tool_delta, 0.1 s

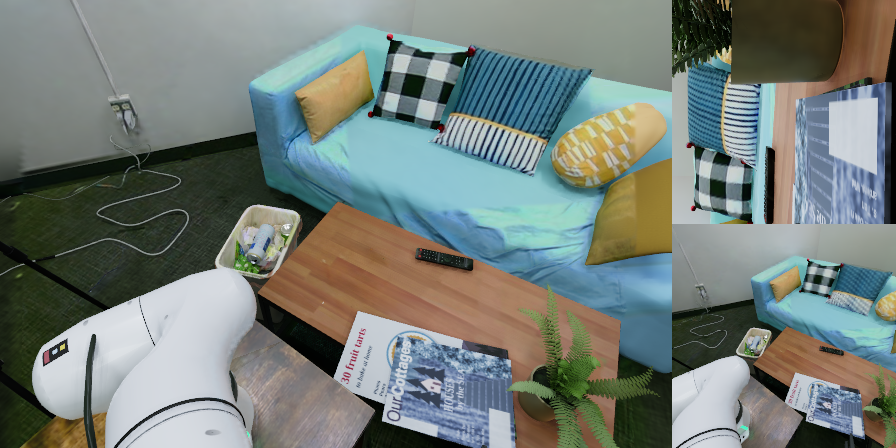R 276 845 135, 24 23 94, -6 97 -22, 51. Camera 887, -1 73 69, 100 1 0

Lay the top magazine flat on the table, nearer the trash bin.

R502530511525499500499
